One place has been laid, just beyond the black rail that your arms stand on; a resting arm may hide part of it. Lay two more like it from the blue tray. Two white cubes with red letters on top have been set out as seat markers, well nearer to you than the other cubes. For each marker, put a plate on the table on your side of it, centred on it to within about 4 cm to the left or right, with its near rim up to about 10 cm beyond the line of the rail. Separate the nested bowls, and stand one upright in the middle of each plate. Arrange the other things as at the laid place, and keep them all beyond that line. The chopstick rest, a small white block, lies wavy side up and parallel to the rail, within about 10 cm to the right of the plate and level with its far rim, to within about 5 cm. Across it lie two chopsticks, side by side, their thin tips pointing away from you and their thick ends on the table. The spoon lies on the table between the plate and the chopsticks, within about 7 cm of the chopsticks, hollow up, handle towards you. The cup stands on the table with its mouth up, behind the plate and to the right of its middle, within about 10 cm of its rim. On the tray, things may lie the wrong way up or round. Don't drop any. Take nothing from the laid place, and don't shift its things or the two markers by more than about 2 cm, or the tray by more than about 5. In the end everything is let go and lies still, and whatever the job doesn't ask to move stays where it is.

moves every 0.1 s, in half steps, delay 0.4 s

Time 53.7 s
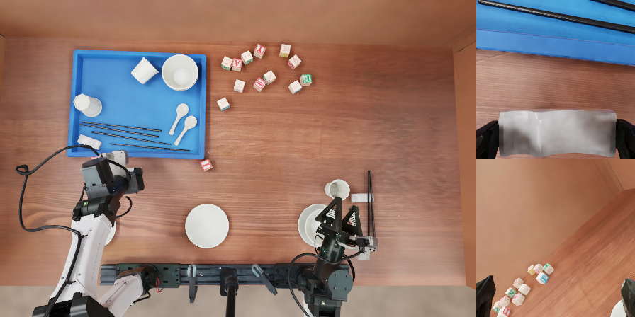C585 R576685235534498594573564475091 L420725256497592538600499509074

L535522429498512499490
L538526422497512497490
L533536434495510497490
L527546448495508497490
L520542463495508497490
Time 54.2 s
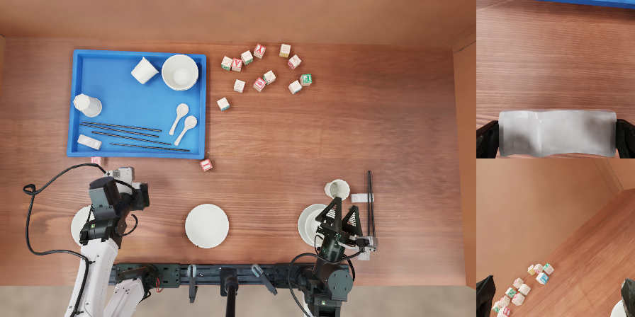C585 R576685235534498594573564475091 L424726244498592540600500506074

L515538473495506497490
L512534484497506497490
L511538482493506498490
L512530484493504498490
L509518489495504497490
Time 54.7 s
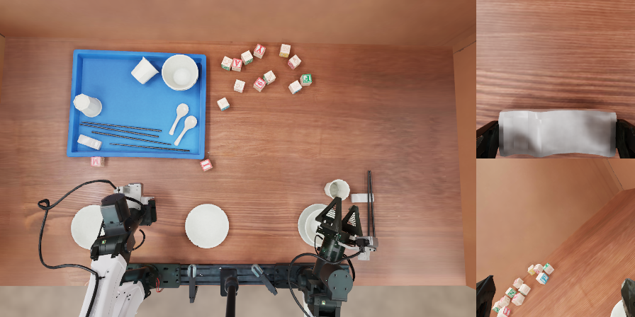C585 R576685235534498594573564475091 L428733234499592538600499503074

L507516490496504499490
L507512494498504499490
L505510496499504498490
L503508497
L505510494
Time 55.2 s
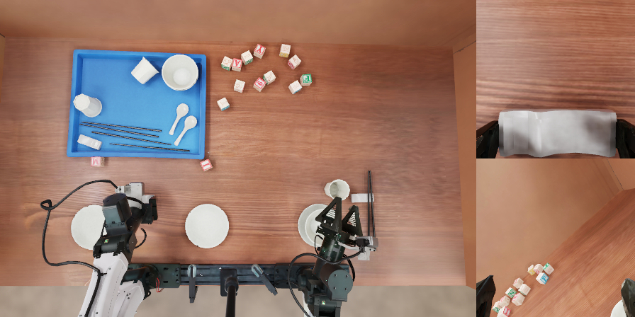C585 R576685235534498594573564475091 L428735235499591541600499503074

L506510492
L506508492
L506508492
L506508492
L506508492
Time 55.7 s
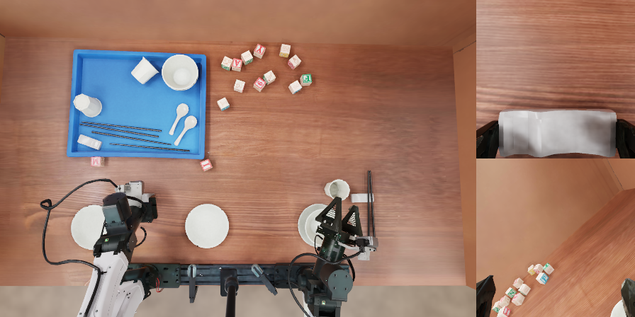C585 R576685235534498594573564475091 L428735236499591542600500502074

L506508492
L506508492
L506508492
L504508493
L504508493
L504508493
L504508493
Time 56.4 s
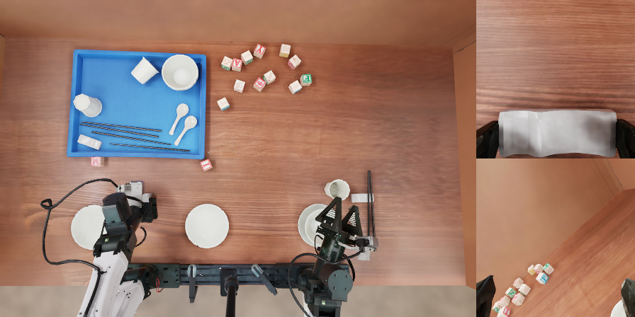C585 R576685235534498594573564475091 L428735236500591542600499501074

L504508493498500501514
L504508493498500501512
L502508491498498499510
L500500500500500500500
hold
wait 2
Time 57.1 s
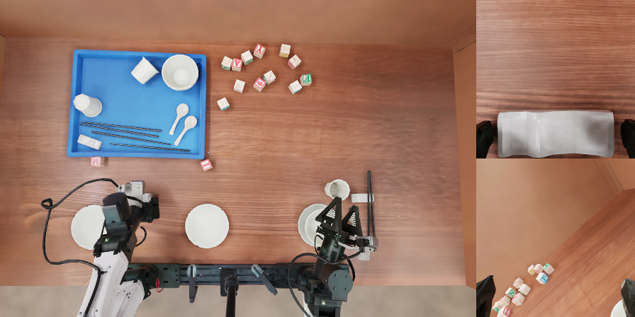C585 R576685235534498594573564475091 L429735237501590543600499500085

L499484511504500501500
L497470520511500501500
L497448526513500500500
L496428530515498502500
L493396542515486500500
L489372547512474499500
L474376553507462496500
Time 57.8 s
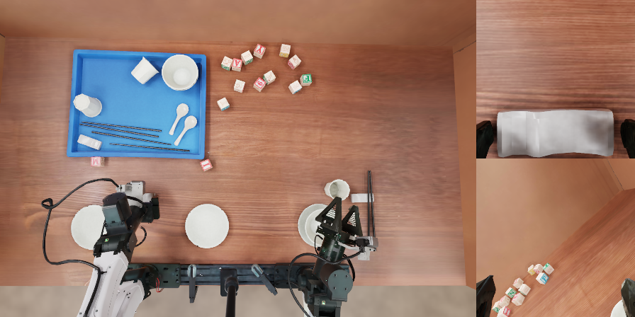C585 R576685235534498594573564475091 L429734236501591542600499499085

L460388556503454497500
L441402563499448496500
L427410569497444497500
L419422578499444498500
L417434579500446500500
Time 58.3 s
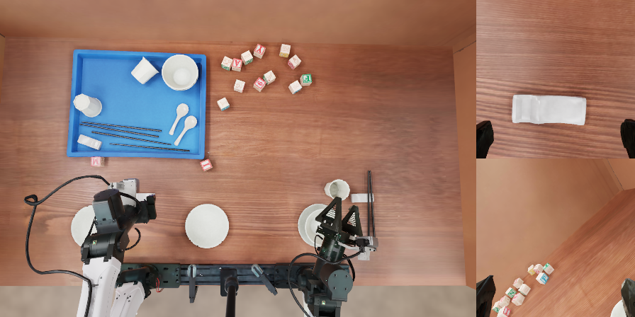C585 R576685235534498594573564475091 L429720237503593537599494508085

L431450562502458501500
L430458558501458502500
L426460561499456502500
L432464560501460504500
L428468559499460504500
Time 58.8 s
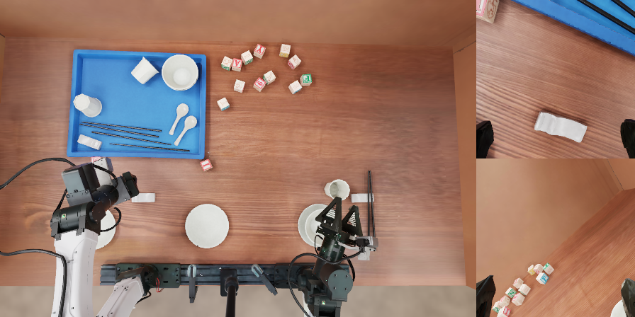C585 R576685235534498594573564475091 L418710249499596528592490538085

L424468560497458503500
L427470557499462504500
L425472557499460504500
L422472560497456503500
L429474556500460506500
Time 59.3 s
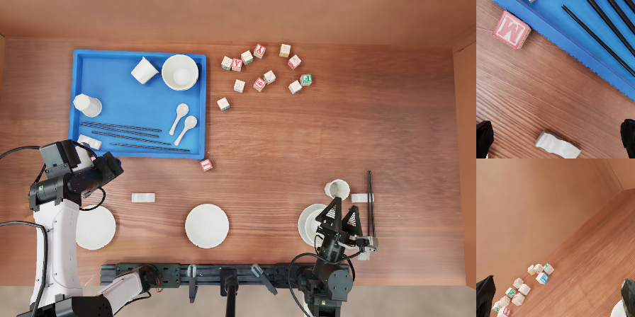C585 R576685235534498594573564475091 L408708258499598520581489557085

L427478557499458504500
L425478555497456503500
L430478552500462506500
L431486549498462507500
L431486549495460506500
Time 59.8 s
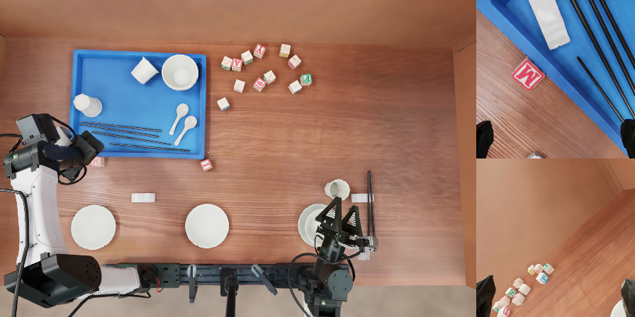C585 R576685235534498594573564475091 L398708269500599512566491574085

L426502555497458505500
L430516546497458505500
L448510530498468507500
L465510516498478507500
L477506507500486508500
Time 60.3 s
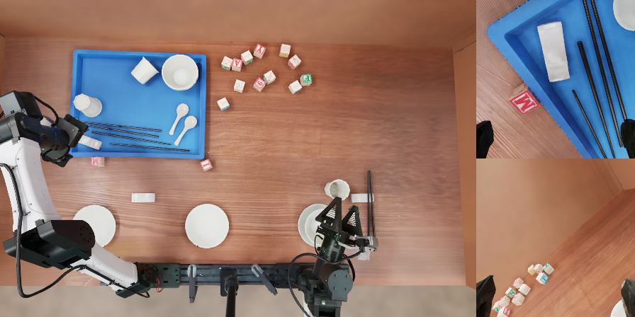C585 R576685235534498594573564475091 L388709279502600505549494587085

L480508502500490508500
L482510497498492507500
L484514494496492507500
L482514497498492507500
L481516499498494507500
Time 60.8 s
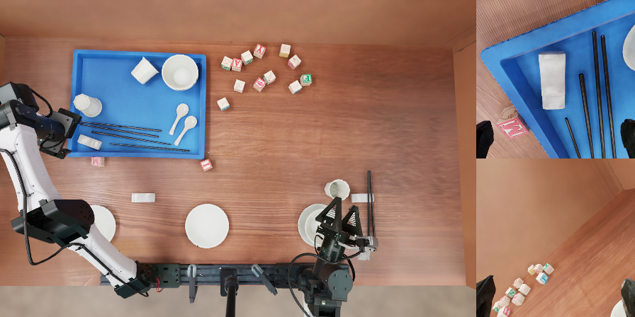C585 R576685235534498594573564475091 L383715283504600501536497593085

L481516499498494507500
L481518499498494507500
L480514497498494507500
L482508497498494507500
L482502497498494507500
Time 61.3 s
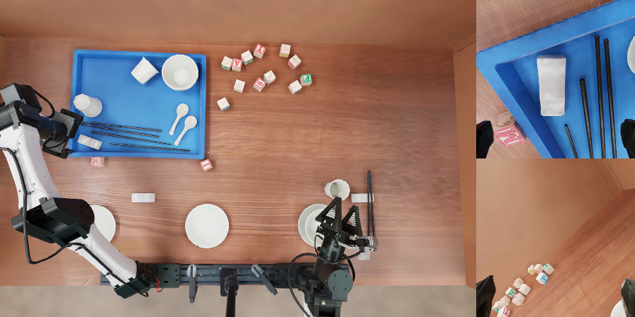C585 R576685235534498594573564475091 L382718283504600501535498594085

L482500497498494507500
L482502497498494507500
L482500497498494507500
L482496497498496509500
L485496500500496506500
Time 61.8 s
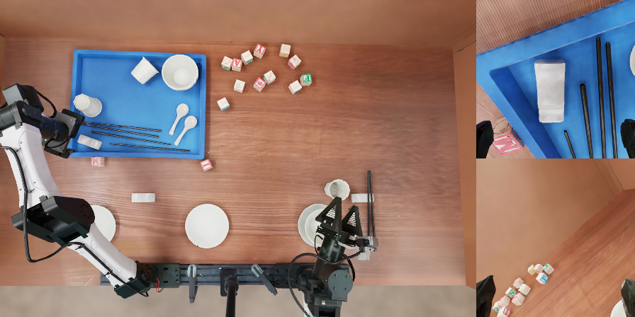C585 R576685235534498594573564475091 L382720284504600501535498594085

L490494503
L495494504
L497494505
L497492505
L499494504
